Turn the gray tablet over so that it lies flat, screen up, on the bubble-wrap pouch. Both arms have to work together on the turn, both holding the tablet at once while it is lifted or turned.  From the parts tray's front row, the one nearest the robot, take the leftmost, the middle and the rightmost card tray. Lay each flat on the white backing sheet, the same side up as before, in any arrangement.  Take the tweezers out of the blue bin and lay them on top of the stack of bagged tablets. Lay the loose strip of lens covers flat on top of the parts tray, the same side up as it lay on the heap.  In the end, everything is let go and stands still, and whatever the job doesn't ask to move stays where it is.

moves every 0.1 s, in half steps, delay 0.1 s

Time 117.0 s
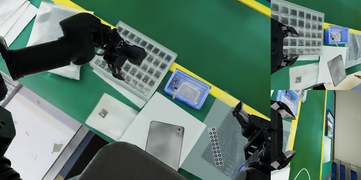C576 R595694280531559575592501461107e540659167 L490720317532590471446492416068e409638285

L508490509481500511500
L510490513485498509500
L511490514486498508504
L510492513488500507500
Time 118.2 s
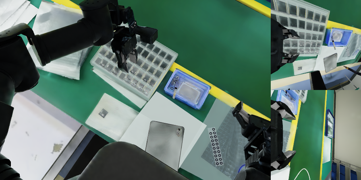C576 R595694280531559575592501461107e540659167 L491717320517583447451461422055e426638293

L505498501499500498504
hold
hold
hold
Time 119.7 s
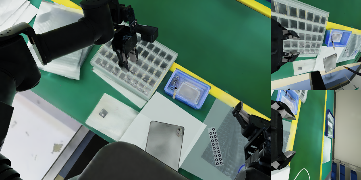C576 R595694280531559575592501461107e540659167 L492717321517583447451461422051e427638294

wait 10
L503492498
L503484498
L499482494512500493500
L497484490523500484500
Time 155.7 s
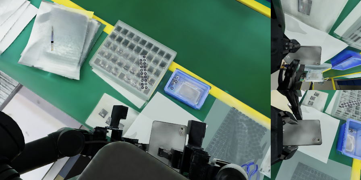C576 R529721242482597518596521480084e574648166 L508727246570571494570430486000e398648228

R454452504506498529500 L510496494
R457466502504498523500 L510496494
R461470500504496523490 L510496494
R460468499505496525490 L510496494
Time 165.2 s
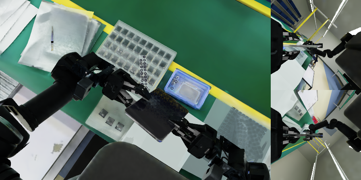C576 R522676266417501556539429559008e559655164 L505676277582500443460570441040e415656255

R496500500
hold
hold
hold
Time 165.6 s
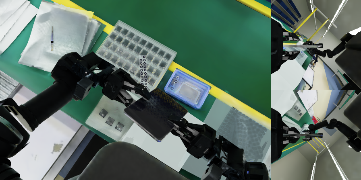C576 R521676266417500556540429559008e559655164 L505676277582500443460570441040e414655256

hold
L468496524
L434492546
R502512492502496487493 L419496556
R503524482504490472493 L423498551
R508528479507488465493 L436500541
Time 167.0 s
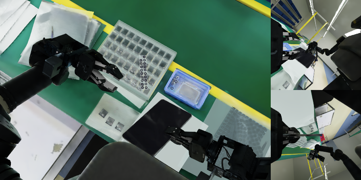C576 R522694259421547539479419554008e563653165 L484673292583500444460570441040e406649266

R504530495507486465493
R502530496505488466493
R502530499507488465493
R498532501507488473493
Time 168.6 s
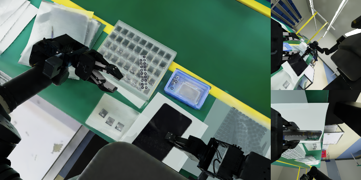C576 R528718253436569533445428543040e565652166 L484673291582500443460570441040e406649266

R516534488
R518520487
R523512484
R530508480
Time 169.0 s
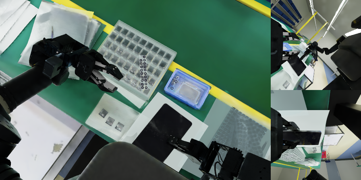C576 R530722251436569533445428543040e567652166 L484673291582500443460570441040e406649266

R532506476
R524506481
R512506488e514490492
R503504493e510494497
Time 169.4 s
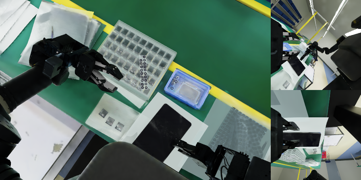C576 R535722249436569533445428543040e569650164 L484673291582500443460570441040e406649266

R504504495
R503504498
R503504498
R503502498
R503502498
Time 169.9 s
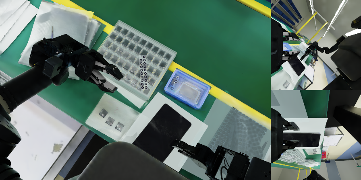C576 R535723248436570533445429544040e570649163 L484673291582500443460570441040e406649266

hold
R517476485
R533450473
R537438473
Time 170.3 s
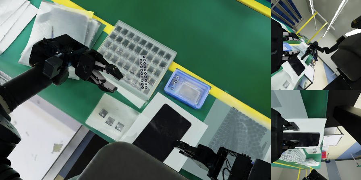C576 R538718246436569533445429544040e572648161 L484673291582500443460570441040e406649266

R526436477
R516444484
R512456488e530470480
R505478492e522480489
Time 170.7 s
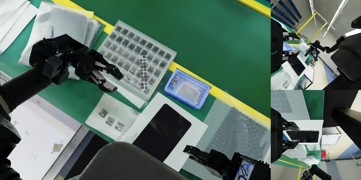C576 R541707243436569533445429544040e576644156 L484673291582500443460570441040e406649266

R503496493
hold
hold
hold
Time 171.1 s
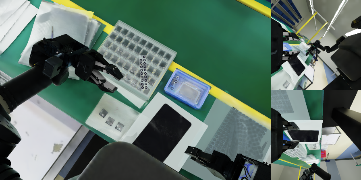C576 R542705243436570533445429544040e578641155 L484673291582500443460570441040e406649266

hold
hold
hold
hold
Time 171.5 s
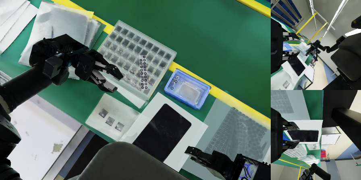C576 R542705243436570533445429544040e578641155 L484673291582500443460570441040e406649266

hold
hold
hold
hold
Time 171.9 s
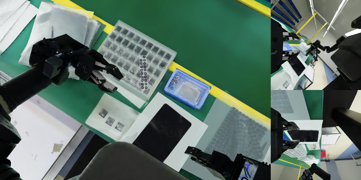C576 R542705242436570533445429544040e578641155 L484673291582500443460570441040e406649266

hold
hold
hold
hold
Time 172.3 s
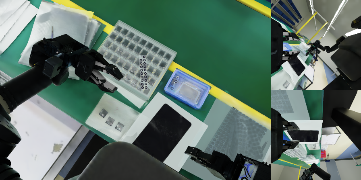C576 R542705242436570533445429544040e578641155 L484673291582500443460570441040e406649266

done
